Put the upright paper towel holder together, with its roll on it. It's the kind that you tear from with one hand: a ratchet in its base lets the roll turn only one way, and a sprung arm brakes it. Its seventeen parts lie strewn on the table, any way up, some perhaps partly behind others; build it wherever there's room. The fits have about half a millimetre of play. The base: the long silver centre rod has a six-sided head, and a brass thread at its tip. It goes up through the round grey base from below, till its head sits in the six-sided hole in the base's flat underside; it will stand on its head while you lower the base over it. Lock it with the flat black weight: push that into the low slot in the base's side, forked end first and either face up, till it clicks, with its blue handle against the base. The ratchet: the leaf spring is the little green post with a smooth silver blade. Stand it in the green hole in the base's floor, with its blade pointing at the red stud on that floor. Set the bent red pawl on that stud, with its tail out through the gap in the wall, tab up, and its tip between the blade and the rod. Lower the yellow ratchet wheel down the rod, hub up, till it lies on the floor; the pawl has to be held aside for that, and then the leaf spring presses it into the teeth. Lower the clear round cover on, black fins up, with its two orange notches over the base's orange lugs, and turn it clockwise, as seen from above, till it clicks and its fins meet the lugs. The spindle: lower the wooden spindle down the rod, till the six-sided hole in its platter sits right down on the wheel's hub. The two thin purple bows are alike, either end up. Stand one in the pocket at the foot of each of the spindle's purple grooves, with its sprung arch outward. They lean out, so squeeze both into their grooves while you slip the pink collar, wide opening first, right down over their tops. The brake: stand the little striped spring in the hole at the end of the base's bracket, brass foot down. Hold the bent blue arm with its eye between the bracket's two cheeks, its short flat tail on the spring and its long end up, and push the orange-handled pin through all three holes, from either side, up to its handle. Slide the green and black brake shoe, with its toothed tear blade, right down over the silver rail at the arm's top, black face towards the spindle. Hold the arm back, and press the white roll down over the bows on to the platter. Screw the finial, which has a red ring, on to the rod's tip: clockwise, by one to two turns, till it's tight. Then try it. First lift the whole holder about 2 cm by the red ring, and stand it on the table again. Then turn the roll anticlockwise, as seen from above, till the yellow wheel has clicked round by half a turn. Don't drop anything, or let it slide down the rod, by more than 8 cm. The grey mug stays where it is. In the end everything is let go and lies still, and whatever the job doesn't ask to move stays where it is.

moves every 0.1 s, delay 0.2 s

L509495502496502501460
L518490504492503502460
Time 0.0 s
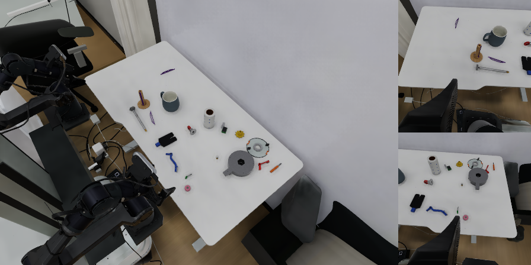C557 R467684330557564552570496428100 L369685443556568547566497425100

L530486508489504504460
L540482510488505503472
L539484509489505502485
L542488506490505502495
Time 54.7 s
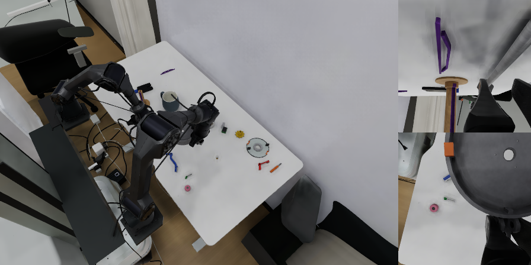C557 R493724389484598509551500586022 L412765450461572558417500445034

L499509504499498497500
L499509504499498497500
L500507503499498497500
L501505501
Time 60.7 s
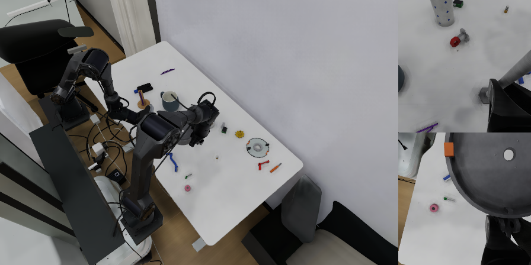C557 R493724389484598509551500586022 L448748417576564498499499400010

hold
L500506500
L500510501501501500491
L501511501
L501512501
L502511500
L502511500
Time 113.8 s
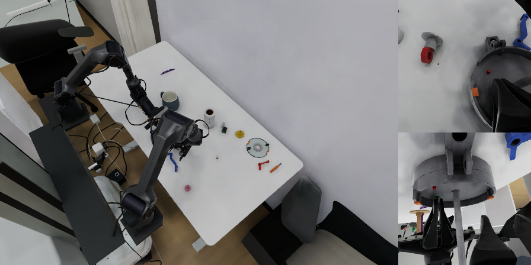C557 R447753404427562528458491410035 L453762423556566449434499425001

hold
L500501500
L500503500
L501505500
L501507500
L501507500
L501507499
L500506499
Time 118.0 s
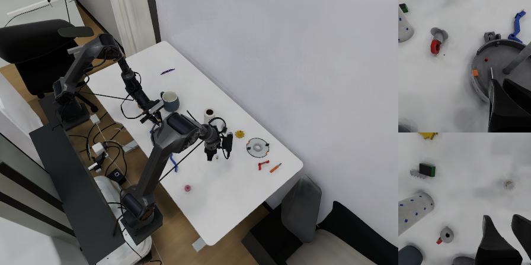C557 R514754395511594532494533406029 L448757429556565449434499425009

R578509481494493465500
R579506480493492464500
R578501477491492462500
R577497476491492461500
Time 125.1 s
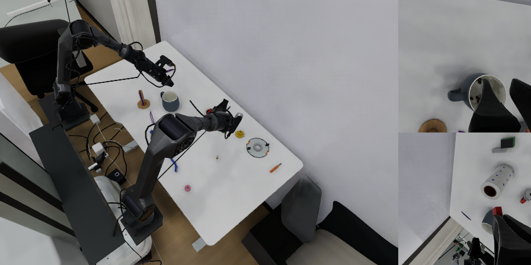C557 R509713424493565576449563441004 L457732477544587520574477437029

R451437516519495520496 L515480450450470498500
R458444512517495517496 L524469446452478495500
R464451509515496515496 L530461446454483492500
R476469505509497510496 L533453450458489489500
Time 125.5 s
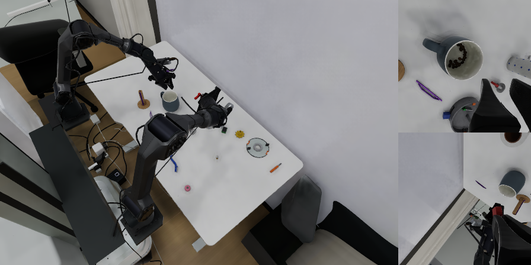C557 R496694430479546586438562452004 L460726463541590489590457487029

R485484502505498506496 L534448455461491487500
R490493500502498503496 L533442462464494485500
R492496500 L532437466465496484500
R492496500 L530433472468498482500
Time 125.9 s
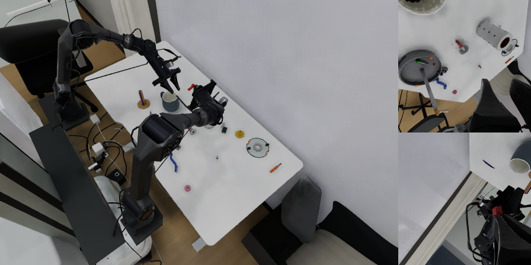C557 R491688431476538589434561456004 L471711447555573459583448519029

R492496500 L528430477470499481500
R494496500 L523438483475499483500
R496497500 L518446488479500485500
R497498500 L511465495487500490500
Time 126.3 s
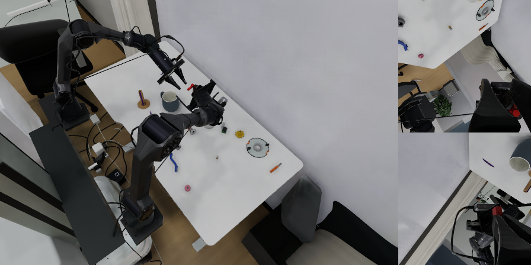C557 R490687431474537589434561456004 L479691439567545441572444540029

L506481499493500494500
L504492502497500496500
L503495503499500497500
L502496503
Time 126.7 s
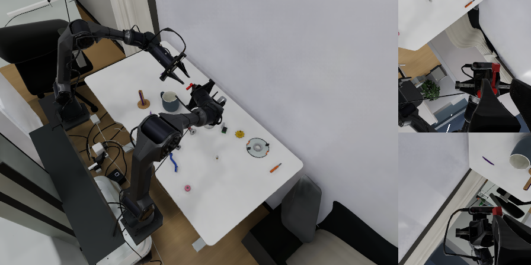C557 R490686431474537589434561455004 L482683437571534438568443546029

L502497502
L502497502
L501498502
hold
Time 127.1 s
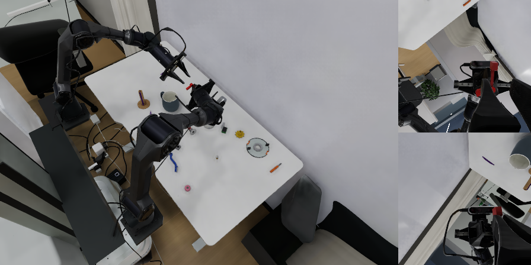C557 R490686431474537589434561455004 L482683437571533438567442546029

hold
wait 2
L505504499
L509507498499499499500
L514511496
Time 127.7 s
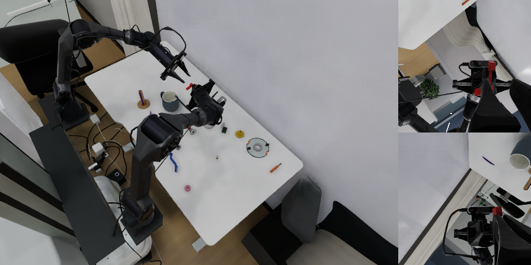C557 R490686431474537589434561455004 L483683437571532438567442546029

L516511495
L514510494500499499500
L513507494
L511506494
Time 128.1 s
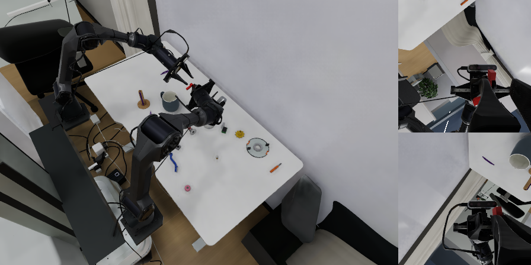C557 R490686431474537589434561455004 L486686437572530437566442548029

L510505494
L509505494
L509504494
L509504494
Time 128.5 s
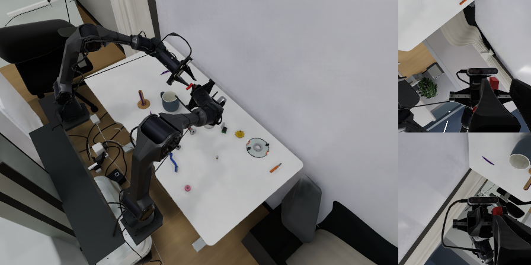C557 R490686431474537589434561455004 L489687435572529437566442548029

L508503495
L505502496
L504502498
L503502499
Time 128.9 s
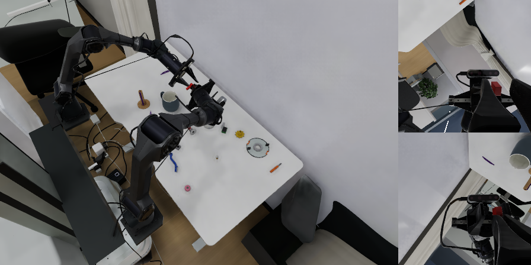C557 R490686431474537589434561455004 L491688434572529437565441548029

L502502499
L502501499
L502501499
hold
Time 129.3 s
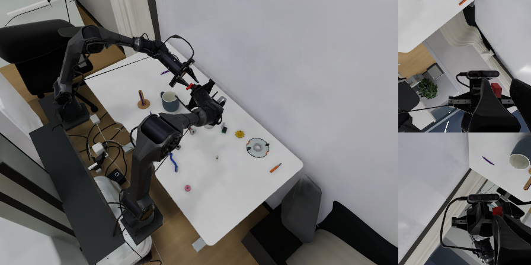C557 R490686431474537589434561455004 L491688434572530438565441548029

hold
L500500500499500500470
L500500500499500500470
L500500500500500500483
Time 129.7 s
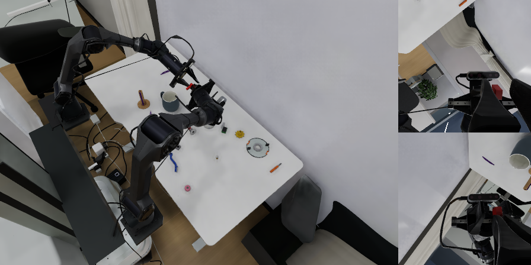C557 R490686431474537589434561455004 L492688434573530438565441548017

L500499501500500500493
L500499500500500500493
L500500500500500500493
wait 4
R500501500500500500514
R500501500500500500514
R500500500500500500511
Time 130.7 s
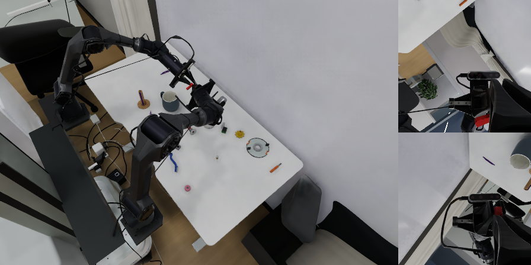C557 R490686431474537589434561456007 L492689433572530438565441548008

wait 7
R502498495
R505496489
R507495481500500499500
R510495474499500498500
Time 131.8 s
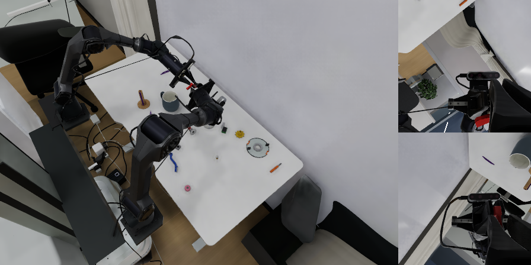C557 R489686430473537589434560456017 L492689433572530438565442548007

R508508474498498494500 L497512495503502504493
R505521476497495490500 L494524491505505509493
R498541483496491485500 L488543485510509515493
R494555487495487481500 L484557482513512520493
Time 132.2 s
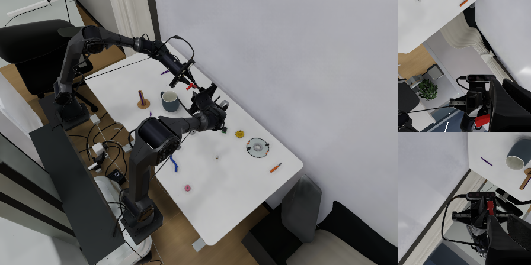C557 R492687423474539588437562454017 L491690433571533438567442546007

R491566489494485479500 L479565484517513522493
R489571488493484479500 L476569487519513523493
R487571485494483479500 L474569495522512523493
R485570483494481479500 L473569500525512523493
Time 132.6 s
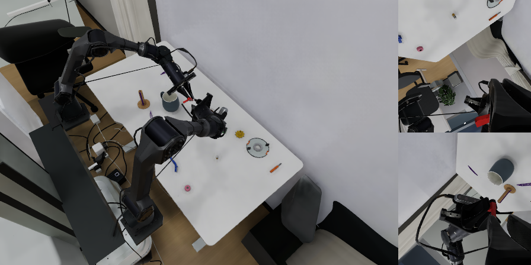C557 R489704418469548582458571443017 L485709427552556436584454527007

R482568479495479479500 L471568506528511522493
R481566477495478480500 L470567510530511521493
R478564473496477481500 L469566512535512519493
R476563471496476482500 L469565513538513516493
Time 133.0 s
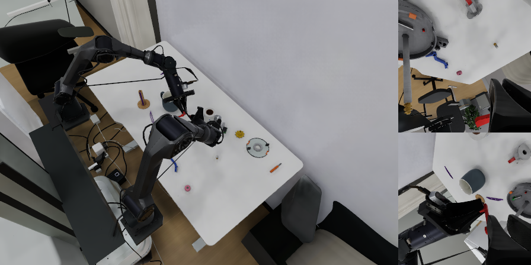C557 R483724413463558572486574434017 L476730426526582449596472504007

R474561468497474483500 L474560514543517510493
R472559466497473484500 L476556514546520507493
R471555463498472485500 L484545511541521502493
R470552461498471486500 L490534509535520499493
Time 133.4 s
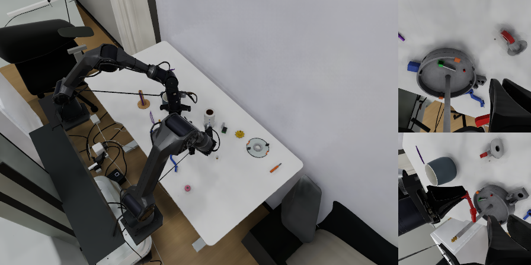C557 R474743403456566560516572433017 L467750429507599487597491478007

R473543464499474489500 L496519507521513498493
R477536468499477491500 L498509506511507499493
R486522479499485495500 L498504505504503500493
R493513487499492497500 L497503504
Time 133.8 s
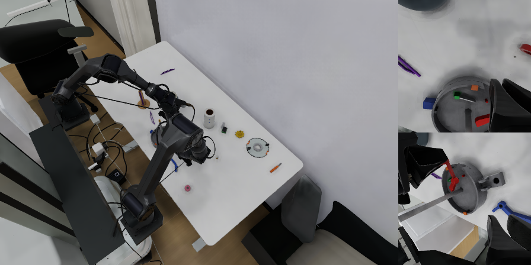C557 R465756393449572547542569441017 L465758431507599514592499461007

R497507492499496498500 L497503503
R498506494 L497503503
R499506495 L497503503
R499505495 L498502502
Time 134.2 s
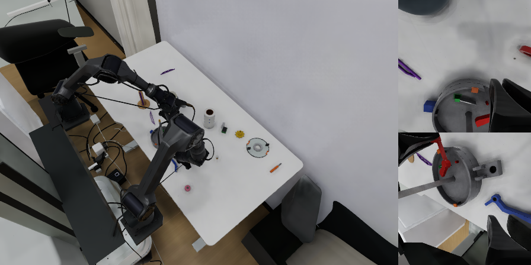C557 R464758391448573544548568444017 L465758431508599515591499459007

R499504496 L499502501
R499503497
R499502498
R499501499
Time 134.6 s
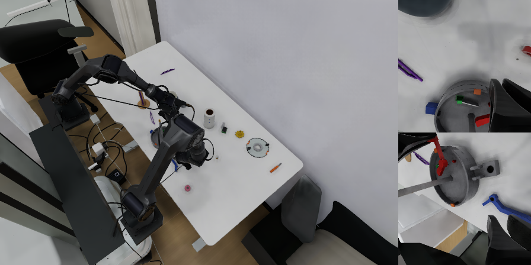C557 R464759390448574543549567444017 L465759431507598516591500459007

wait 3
L500502501
L500504502
L500506502
L500508502
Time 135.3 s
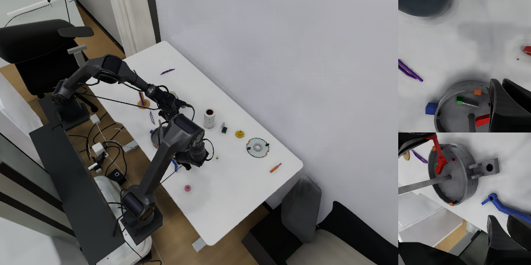C557 R464759390448574543549567444017 L465759431507598516591500459007

L501505501
L501505501
L501504501
L502502501
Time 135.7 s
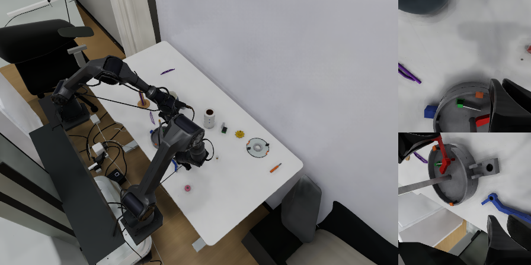C557 R464759390448574543549567444017 L464761431507599516591501458007

L502500501
L502499501
L502499501
L502499501
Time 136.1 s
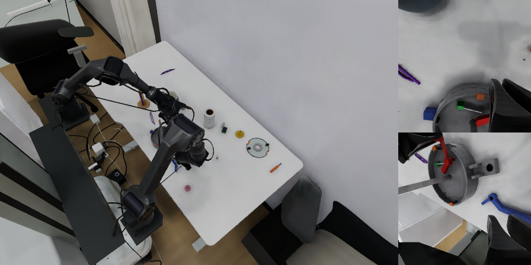C557 R464759390448574543549567444017 L464762432507598516591500459008

L502499501
L502499501
L502499500
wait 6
L500501500
L500502500
L500504500
L500505500
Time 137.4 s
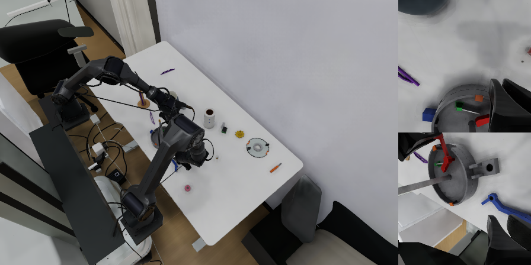C557 R464759390448574543549567444017 L465762432507598516591500459008

L501505500500500499493
L502505500
L501505499
L501504499
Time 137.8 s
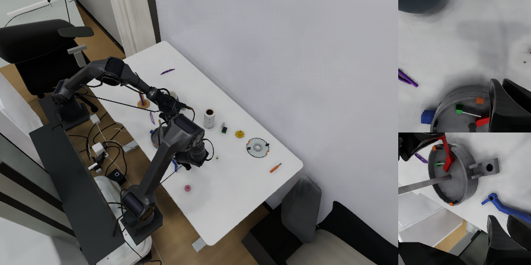C557 R464759390448574543549567444017 L465764432507598516591500459008

L501502500
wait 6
L501501500500501499514
L501501500500501499506
L500501500
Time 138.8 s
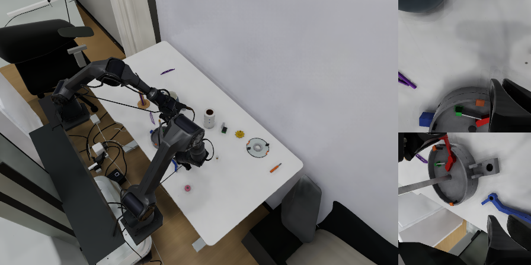C557 R464759390448574543549567444017 L465764432508598516591500459009

L498500500
L496500500
L496500500
L496500500
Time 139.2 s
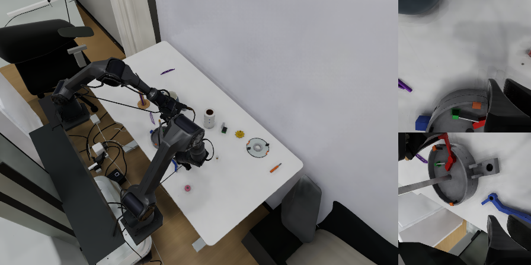C557 R464759390448574543549567444017 L466765432509598516591498458014

L497500500
hold
hold
hold
hold
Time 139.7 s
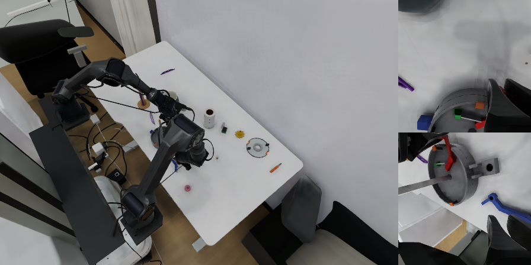C557 R464759390448574543549567444017 L465765432509598516591499458014

hold
L501498500
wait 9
R512499504498497496527 L499495498
R524499508495493491527 L497491497
R544496514492490484515 L496482496500500501500
R560492520491489478500 L494477494
R569487522492491474500 L493476493
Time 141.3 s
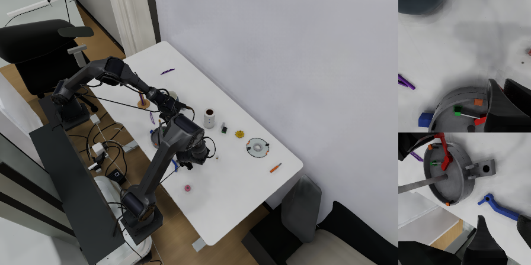C557 R468760391450579535556561444044 L465762432510598516591498458014

R572484523493494472500 L493477492
R572482522496498472500 L494487493
R572480522497500472500 L495495494
R572487515498503471500 L495500495
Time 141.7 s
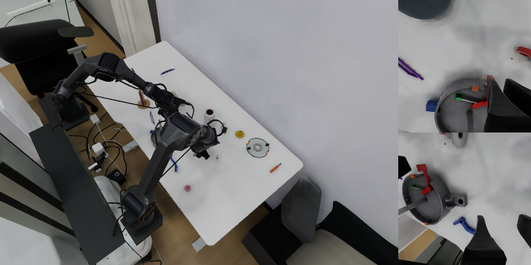C557 R489757397471593523575538446044 L465754431510598516591497459014

R574493509499506471500 L495501495
R575502505502507470500 L495502496
R576508504505507469500 L496501496
R576510511512505469500 L497501496
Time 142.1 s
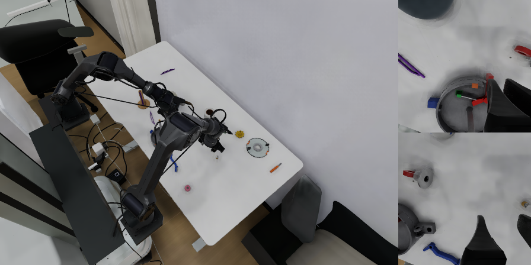C557 R510756400499598520581512443044 L464754431510598516591498459014

R576507519517503469500 L498501498
R566501532527497471500
R556495541535492473500
R535490543536489480500
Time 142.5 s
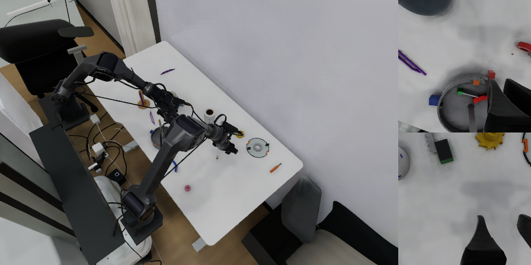C557 R532762402530590532581494441044 L464754430509598516591499458014

R518487540533487487500
R508488526522491493500
R505489516513495496500
R506489509507499497500
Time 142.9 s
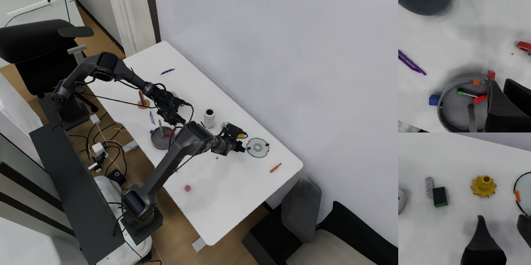C557 R539763414537569563587499450044 L464754430509598516591499458014

R507489506505500497500
R507490505504500498500
R507491505503501498500
R507492504503501498500
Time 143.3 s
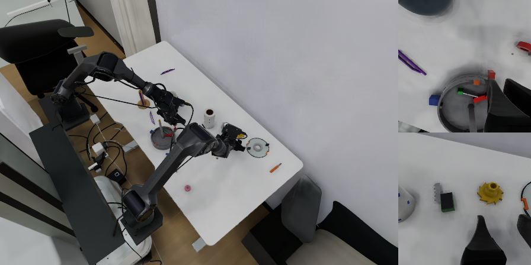C557 R539762415536566566587500451044 L464754430509598516591499458014

R505494503
R503496502
R502498500
hold
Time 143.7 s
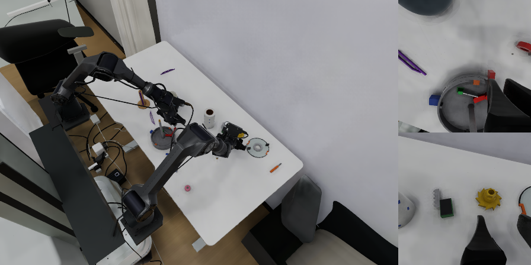C557 R540760416538564567587500451044 L464754430509598516591499458014

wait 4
R503502507
R505504514
R509507520
R507512520
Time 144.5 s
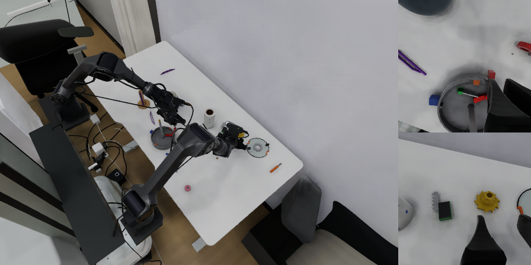C557 R542759418539562568587499451044 L464754430508598516591499458014

R504514517498499502500
R502515513497499502500
R501514511497499502500
R500513509497499501500
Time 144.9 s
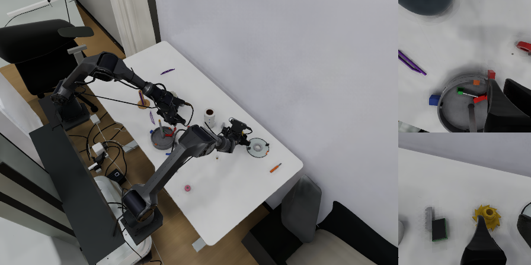C557 R546761424540561568587500450044 L464754430508598516591499458014

R499512507
R498510506
R498510506
R498510506
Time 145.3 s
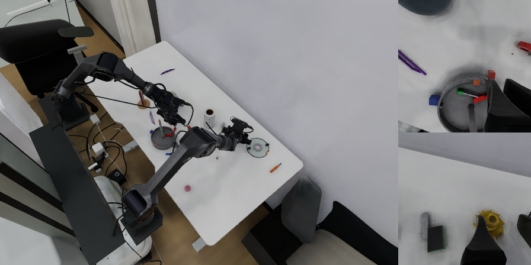C557 R548764426540562568587499450044 L464754430508598516591499458014

R498511505
R497510503
R496508502
R495506501
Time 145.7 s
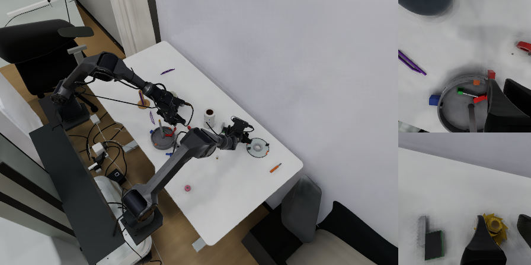C557 R549765428540562568587499450044 L464754430508598516591499458014

R495505500
R495506500
R495506500
R496505500
R497503500
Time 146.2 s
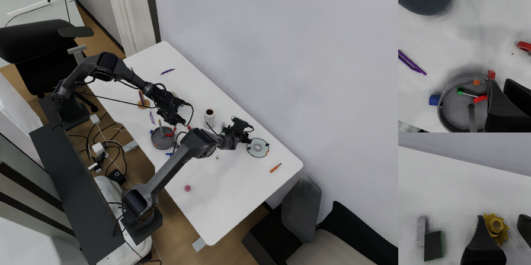C557 R549766428539563567587499450044 L464754430508598516591499458014

R499502500
hold
R500500500500500500460
R500500500500500500460
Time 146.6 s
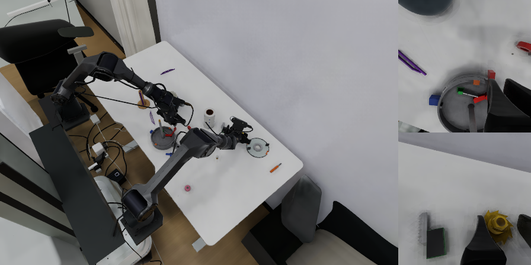C557 R548767428539564567587499451044 L464754430508598516591499458014

R500499500501500500469
R500499500500500500479
R500499500500500500479
R500500500500500500479
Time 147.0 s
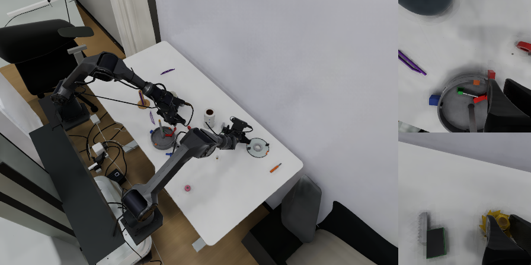C557 R548767428539564567587499451021 L464754430508598516591499458014

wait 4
R499492500 L500502503496504505508
R499484500 L501505506493508509508
R493469502 L503507506487514513505
R487456505501499499490 L504507507482518514500
R477446509502499498490 L503505503480519513500
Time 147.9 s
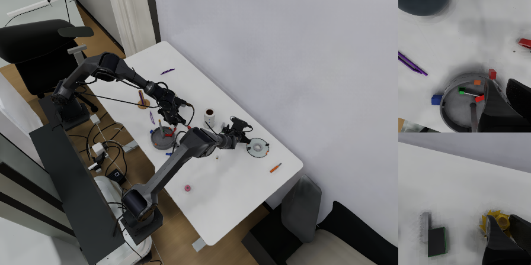C557 R547764428538564566587499450021 L464755431502600509588503452021

R470441512503498498490 L503503499480519510500
R464441509502498498490 L501502498487513506500
R460442506502498498490 L501500496493507503500
R458445501502498498490 L501500497497502501500
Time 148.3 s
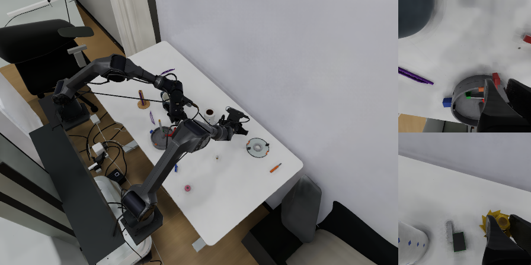C557 R539746431538562569588499453021 L465757433489599489577501436021

R456447497502498498490 L502499498
R454450492502498499490 L502499499
R453452488502498499490 L502500499
R451455484502497500490
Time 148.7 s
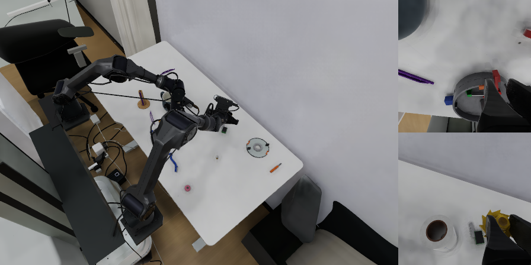C557 R524727432537560571590498456021 L464757432488598487576501435021

R450457480502497500490
R449461475501497500490
R449464472501497500490
R449469467501497500490
